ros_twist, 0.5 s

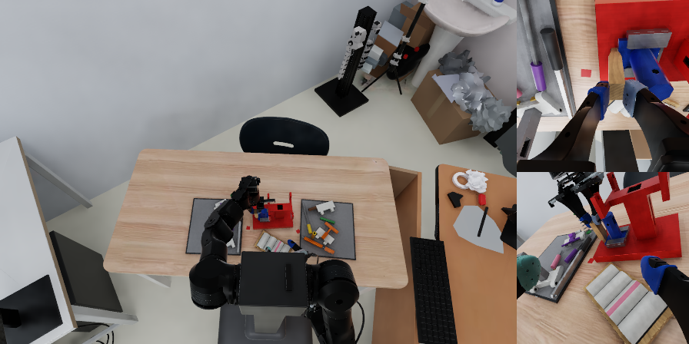R 184 -38 112, 88 45 -11, 37 -82 -44, 94. L 334 58 77, -18 -9 -98, 6 -99 8, 13. Camera -111 17 1246, 47 2 -88, 2 -100 -2

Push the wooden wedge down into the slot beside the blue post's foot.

right_twist: {linear: {x: 0.000, y: 0.000, z: 0.000}, angular: {x: 0.00, y: 0.00, z: 0.00}}
right_gripper: {position: 0.095}
left_twist: {linear: {x: 0.004, y: -0.002, z: -0.011}, angular: {x: 0.00, y: 0.00, z: 0.00}}
left_gripper: {position: 0.000}
